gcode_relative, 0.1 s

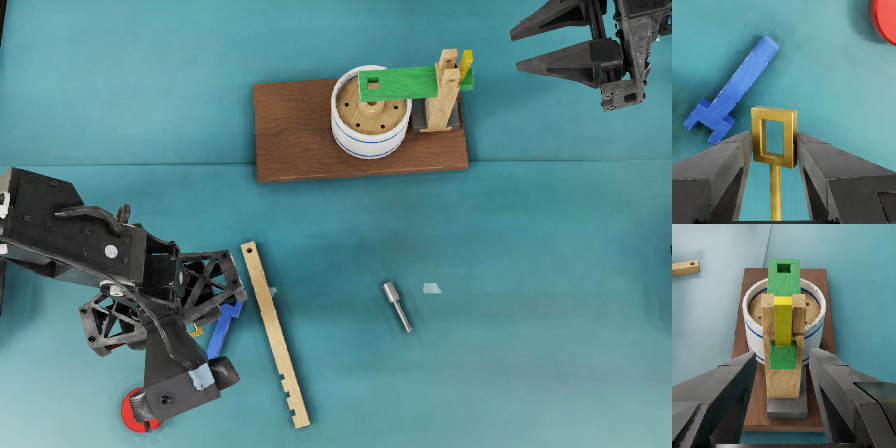R 210 -184 177, -9 94 -34, 100 9 0, 25. L -44 163 53, -10 -4 -99, -38 92 0, 22. Camera -157 4 837, 27 0 -96, 0 -100 0

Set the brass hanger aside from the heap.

T1 G91 G1 X0.0 Y0.0 Z0.0 A0.0 B0.0 C0.0 S26.2
T2 G91 G1 X0.2 Y9.5 Z-3.4 A-0.6 B0.4 C-5.6 S0.0
